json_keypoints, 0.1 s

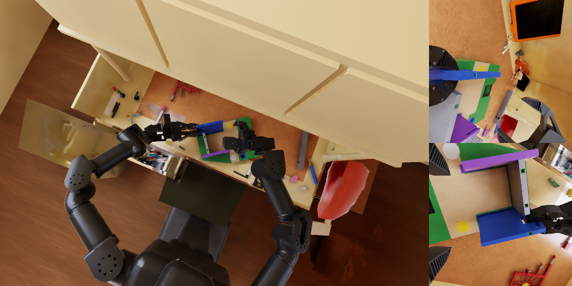R 588 14 140, 12 42 -90, 89 35 28, 93. L 560 185 86, 48 -82 -31, -77 -57 30, 12. Camera 413 46 1126, 11 4 -99, 38 -93 0
{"right": {"points": [573.6, -35.8, 248.1, 537.4, -5.6, 124.0, 638.7, 34.2, 156.1]}, "left": {"points": [502.6, 282.8, 123.3, 548.1, 175.6, 90.4, 572.7, 193.7, 80.9]}}

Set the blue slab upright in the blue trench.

{"right": {"points": [573.3, -35.5, 248.2, 537.1, -5.4, 124.0, 638.6, 34.5, 156.2]}, "left": {"points": [502.7, 281.3, 120.4, 552.7, 177.4, 85.7, 568.1, 188.7, 79.8]}}
